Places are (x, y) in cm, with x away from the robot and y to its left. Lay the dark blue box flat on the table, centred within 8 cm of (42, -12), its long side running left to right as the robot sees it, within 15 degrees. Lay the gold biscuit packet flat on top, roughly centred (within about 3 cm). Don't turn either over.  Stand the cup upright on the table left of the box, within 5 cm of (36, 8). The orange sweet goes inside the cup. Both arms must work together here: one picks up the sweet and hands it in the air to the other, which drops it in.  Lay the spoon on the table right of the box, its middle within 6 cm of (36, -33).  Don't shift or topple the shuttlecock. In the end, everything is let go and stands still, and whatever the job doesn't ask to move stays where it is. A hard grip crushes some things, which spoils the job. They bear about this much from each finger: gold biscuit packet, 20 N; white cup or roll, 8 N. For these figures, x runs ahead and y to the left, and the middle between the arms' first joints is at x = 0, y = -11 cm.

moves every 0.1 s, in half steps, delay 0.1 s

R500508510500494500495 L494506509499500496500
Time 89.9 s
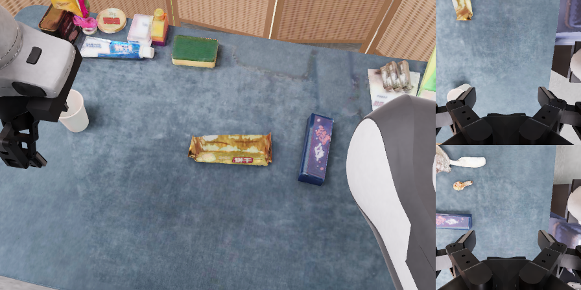C563 R558636297498600496481496402085e539547183 L435631320501600500484500401085e415549203

R498516521500486500495 L487514517499500492500
R496534542500472500500 L476526533497500486500
R493550560500460500500 L466540547496502480500
R493562573500454500500 L458552559493502475500
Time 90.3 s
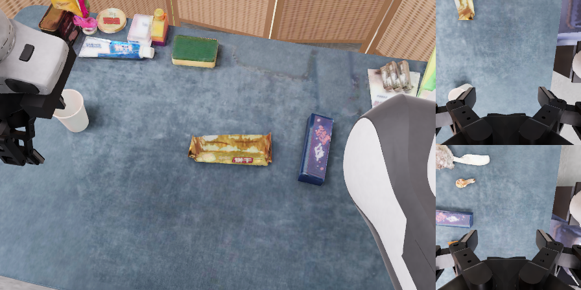C563 R557638300498600498490498401080e540546187 L433632323505600501484502401085e414547206

R497566578498450500500 L456558567492500471500
R500556565498460500500 L463550560494500477500
R501554567498458500500 L461550564494500477500
R501554571500456500500 L462550568493502475500
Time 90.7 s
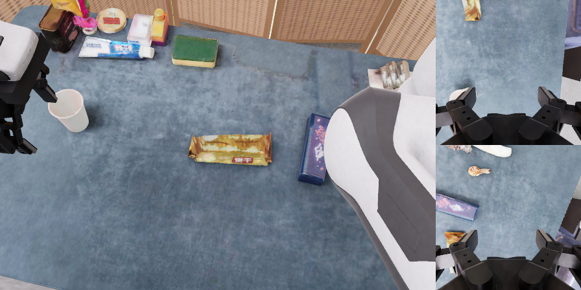C563 R556646309499600497511498401080e543542199 L426639331517599498484501401085e413544217

R500546563500462500500 L467544561494502477500
R500550565500460500500 L462548566494502477500
R499554569500456498500 L461552571493502475500
R501550561500460498500 L468546565496502478500
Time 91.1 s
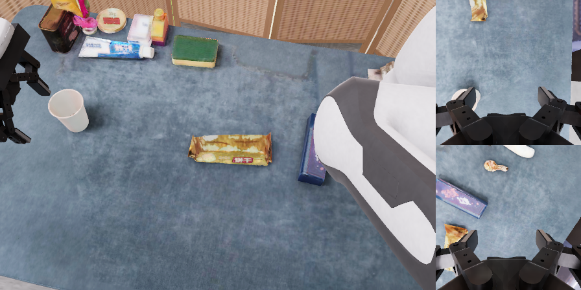C563 R555652317499600498530499405080e545540210 L420645338529596496484501401085e413541230

R500554565498460498500 L464550570494502479500
R499558569500456500500 L463554574494502477500
R502550563500462500500 L470548565494502479500
R501554567500460500500 L464552566494504477500
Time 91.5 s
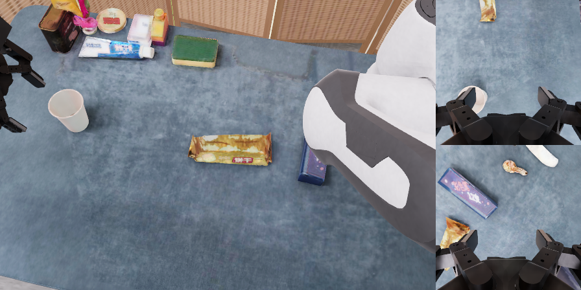C563 R554659325499600498548499412080e546540221 L414651347540592496485502401085e414541245

R499558569500456500500 L462552568491504475500
R498552564500462500500 L467546561494504479500
R497556568500460500500 L459550565492504477500
R495560572500458500500 L456554567493504475500
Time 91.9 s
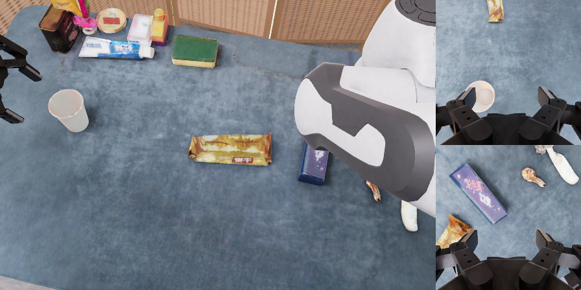C563 R554665333500600498564499423080e546542233 L409657354550587493484501401085e415543261

R496552564500462500500 L459548561494504477500
R496558566500460502500 L453554564494504477500
R494562566500458502500 L452556568493504475500
R495556558500464502500 L459550563494504477500
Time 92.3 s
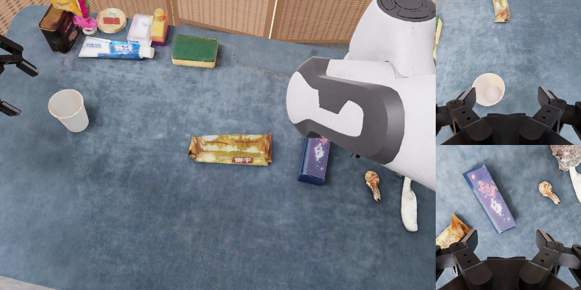C563 R554672341501600499578498437080e546544243 L404663362559580491484501401085e415550277

R492564554500462502500 L465562562495504472500
R491566551503460504500 L476568557494504471500
R490564545503462504500 L483566550495504472500
R493562536501466504500 L493564540495504474500
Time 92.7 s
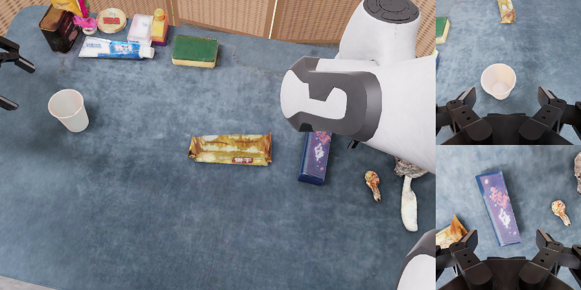C563 R553678347501600499587498451080e546547251 L399670368567573489484501401085e412558290

R495558527501470504500 L502554530496504478500
R498552523501474504500 L508544523498502480500
R500544520503478504500 L510534519499502482500
R501538516503482504500 L509526515499502484500
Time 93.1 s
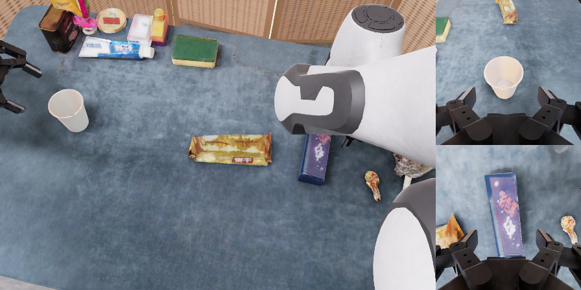C563 R552686349501600499594499465080e546551258 L399679371573567487483500402085e409567299

R501532514503484504500 L507522513499500486500
R500530512503486504500 L508520511500500488500
R500530510500486502500 L508520509500500488500
R500530510500488502500 L509520506500500488500
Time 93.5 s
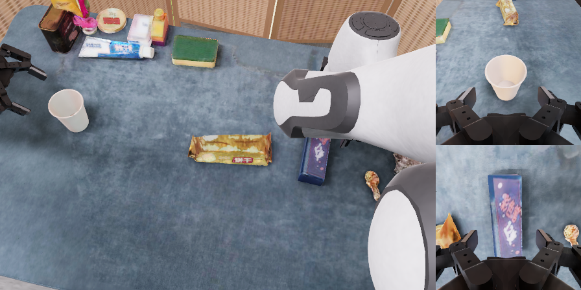C563 R552689350501600499596499472080e546552260 L400681372576564486482499402085e407570301

R500526510502490502500 L507516507500500490500
R502522510502492502500 L505512507500500492500
R503516507502494502500 L503506507500500492500
R503512507 L503502507503500493500
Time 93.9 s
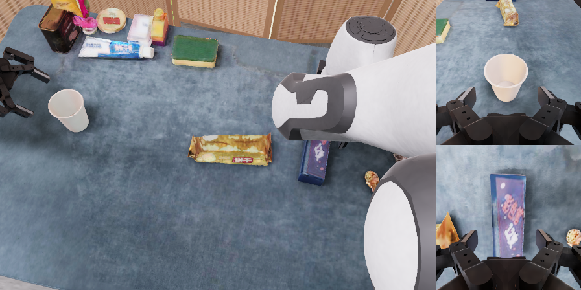C563 R552691350501600499597499474080e546553262 L401683372577562485482499402085e407572302

R503510507 L503502506503500493500
R503510507 L503502506501500494500
R503510507 L503502506501500494500
R503510507 L503502506501500494500
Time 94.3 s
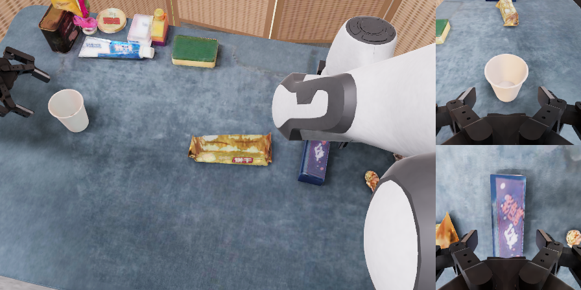C563 R552691351501600499597499475080e546553262 L401683372577562486482499402085e407572302

R503510506 L503504506501500494500
R501508504 L503504504501500494500
R498506502 L503504504501500494500
R496502503 L501504504501500494500
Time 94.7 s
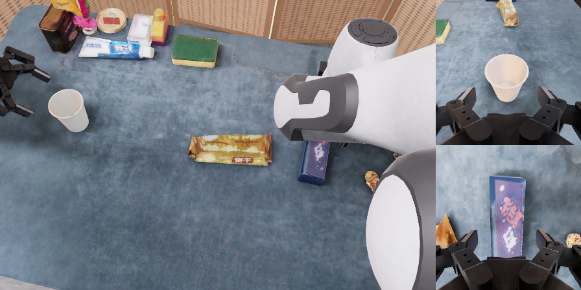C563 R553693351500600500597499476080e547554263 L401683372577562486482499402085e407572302

L501504504501500494500
L501504504501500494500
L503504504501500494500
L503504504501500494500
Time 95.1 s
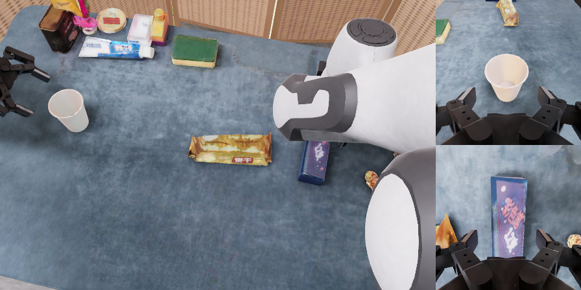C563 R552693351500600500597500476080e547554263 L401683372577562486482500402085e407572302

L501504506501500494500
L501504506
L501502506
L503502504
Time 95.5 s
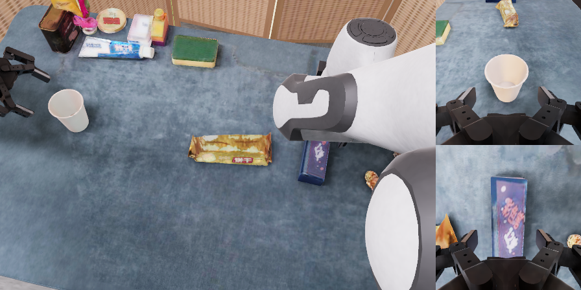C563 R552693351500600500597500476080e547554263 L401683372577562485482500402085e406572303

L503502504
L503502504
R500508500 L511512502
R500516498 L518520501
R502524498 L528530499
R502528498 L534538496
R502530500 L535542493
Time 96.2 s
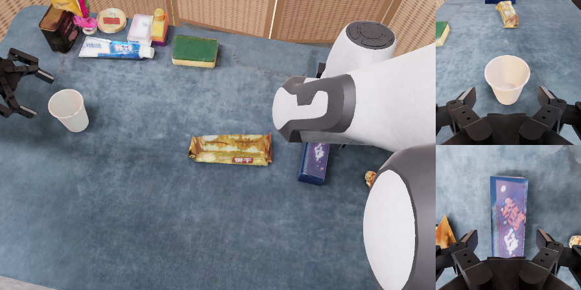C563 R552695351500600500597500476080e547555265 L404685372578560484481500402085e407573303

R502530500 L535544491
R500522500 L527534493
R500518502 L525532493
R500516502 L523528494
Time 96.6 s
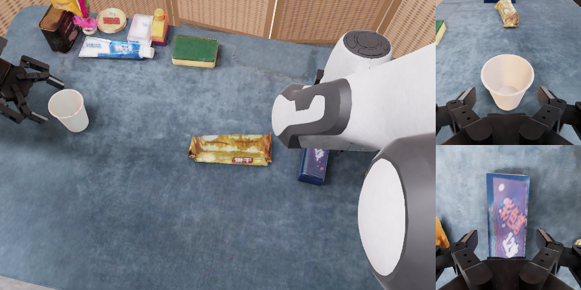C563 R553699351500600500597500476080e547557267 L408690371579559484481500402085e407574304

R500514502 L524528496
R500512502 L519524494
R498510502 L519524494
R498510502 L517524495
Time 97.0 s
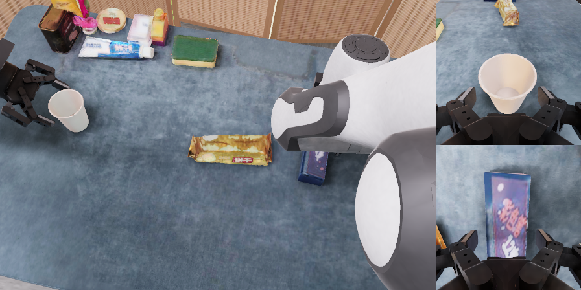C563 R553701351500600500597500476080e547558268 L410692371579559484481500402085e408575305

R498510502 L519524494
R500512502 L519526494
R500510502 L517522495
R500506502 L513518495
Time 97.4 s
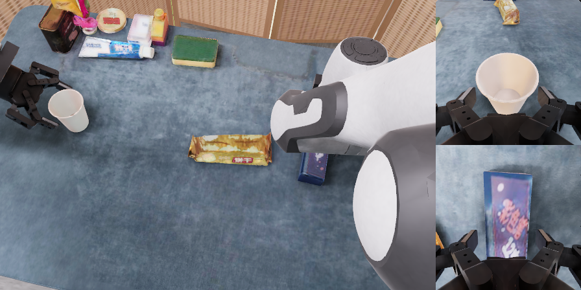C563 R553703351500600500597500476080e547559269 L412694370579559484481500402085e408575305

L509516496
L508512499
L508512499
L508512499
L508512499
L507512497
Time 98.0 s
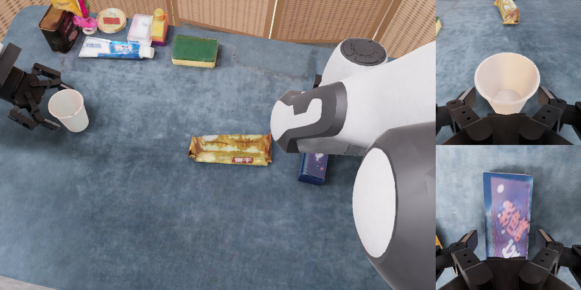C563 R553703351500600500597500476080e547559269 L412694370579559485481500402085e409575305

L506510497
L504506497
hold
hold
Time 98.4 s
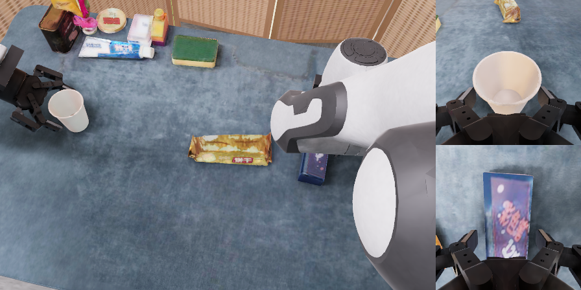C563 R553703351500600500597500476080e547559269 L413695370579560485482500402085e409575305

hold
R500500498500500500460 L502502498500498500480
R500500498500500500460 L502502498500498500480
R500500498500500500460 L502500498500500500484
R500500498500500500460 L500498498500500500494
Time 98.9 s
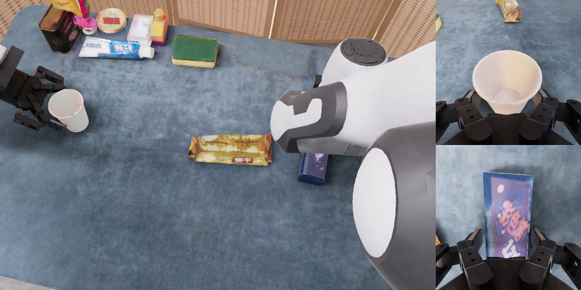C563 R553703351500600500597500476058e547559269 L413696370579560486482500402065e409575305

R500500498500500500460
R500500498500500500460
R500502498498500500460
R500502498498500500460
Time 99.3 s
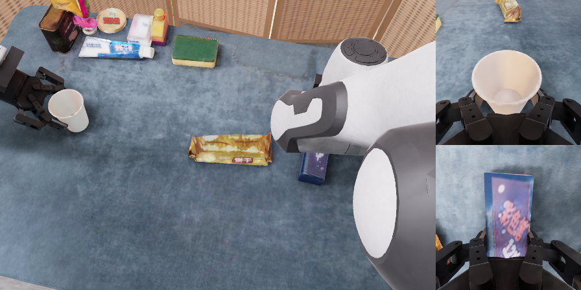C563 R553703351500600500597500476045e547559269 L413696370579560486482500402065e409575305

R500502498498500500460
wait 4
R500486498 L500490500
R500470498 L500482500
R500452498 L500472500
R500436498 L502468498
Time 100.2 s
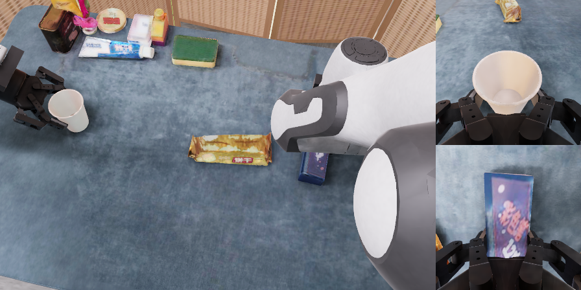C563 R553702352500600500597500476045e547558269 L413695371579560486482501402065e409575305

R499428496 L501468496
R499428494500502500490 L500470492
R500438490 L502474489
R500436488 L502472487
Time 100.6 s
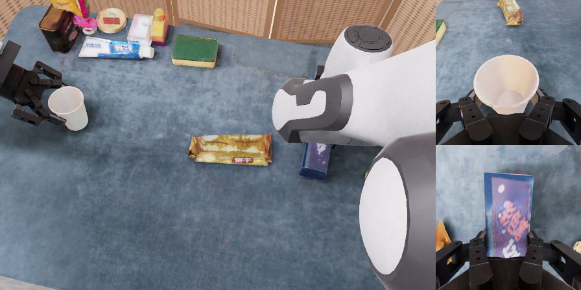C563 R553696353500600500597500476045e547556266 L413692372579560488482503402065e409573304

R499434486 L502468487
R499444486 L502472487494500501500
R499454486 L502478487494502501500
R499466486 L501484485494502501500
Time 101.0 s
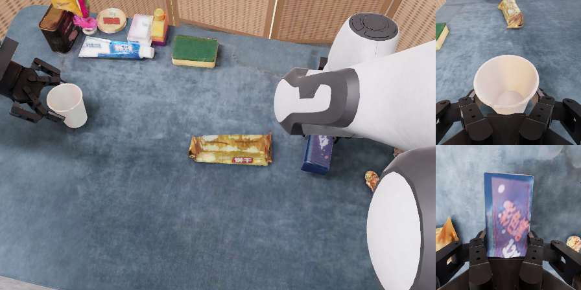C563 R553690353500600500597500476045e547554263 L413689372579560489483504402065e410571303

R501474484 L501490485492502501500
R499480486 L499492486492502501500
R500486488 L499492486492502501500
R500492490 L497492486492502501500
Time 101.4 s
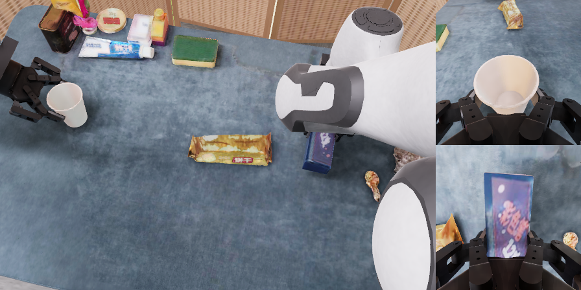C563 R553688352500600500597500476045e547553261 L413689372579560488483504402065e410571302

R500494492 L497492486492502501500
R501494494 L497492486492502501500
R499494494 L497492486492502501500
R499494496 L498490488492502501500
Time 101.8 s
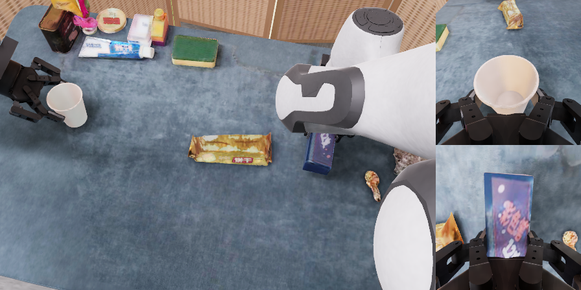C563 R553688352500600499597500476045e547552261 L413689371579560488483503402065e410571302

R499494496 L498490490494502501500
R499494496 L499492494
R501494496 L501494494
R501494496 L501496494
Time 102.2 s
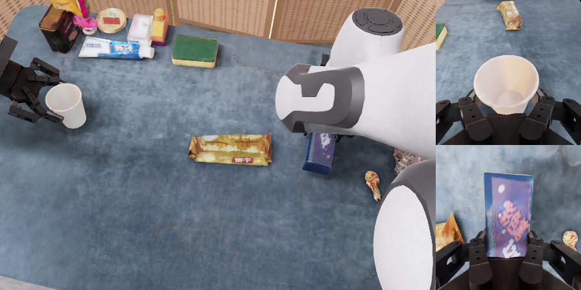C563 R553688352500600499597500476045e547552261 L413688371579560487483502402065e410571302

R501494496 L501496494
R499494496 L501496494
R499494496 L499496494
R499496496 L499496496
R499496496 L500496498
R499498496
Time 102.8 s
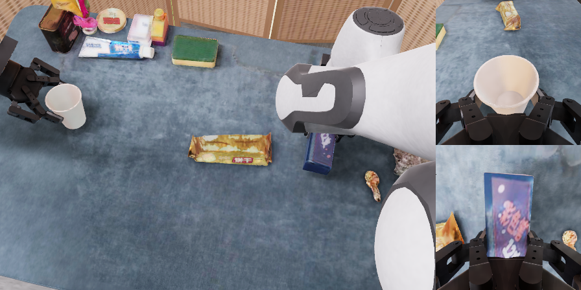C563 R553688351500600499597500476045e547552260 L413688370579560486482500402065e410570302

R499498496
hold
hold
hold
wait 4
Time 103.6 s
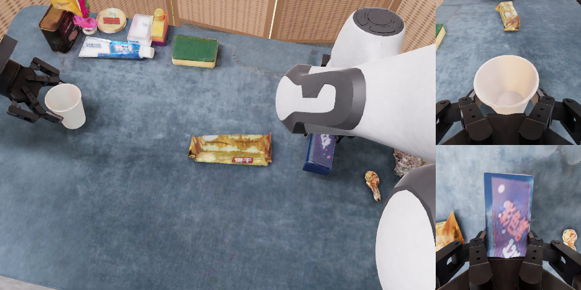C563 R552687351500600500597500476045e547552260 L413688370579560486482500402065e410570302

hold
hold
R495496497500506500490 L505502493
R489494494500512500490 L512502486
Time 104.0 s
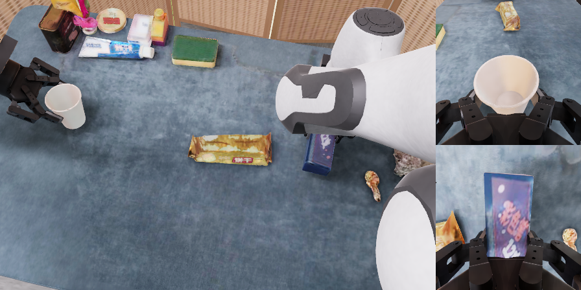C563 R552687351500600500597500474045e547552259 L413688370579560486482500402065e410570302

R475488486500524500490 L520500476
R461484479500534500490 L529500468
R448484471500542500490 L535500459
R439486467500546500490 L540502454
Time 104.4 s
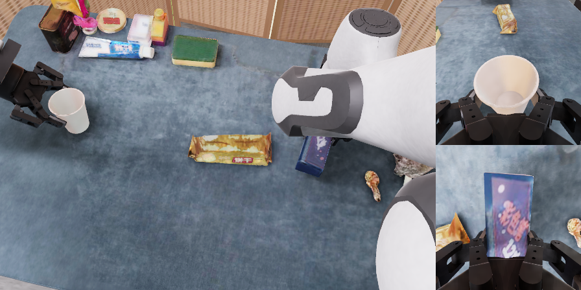C563 R549686349500600500592500460045e546550257 L417688366579559484482498402065e411568300

R436490465500550500490 L545502447505498503500
R438494463502552500490 L546502444507498503500
R440496465502552500490 L548500444509498502500
R441498467502552500490 L549500446509498502500
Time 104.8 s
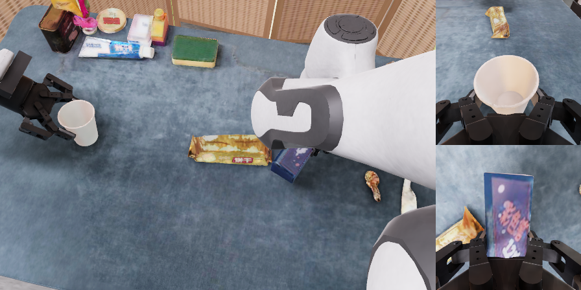C563 R539685343500600498578499437045e543548254 L424688357579559483481497402065e414563296

R441498470504552499490 L551500449508498500500
R442498472504554499490 L552498451508496500500
R442498472506554499490 L552500453510496500500
R442498474506554499490 L555500455510496500500
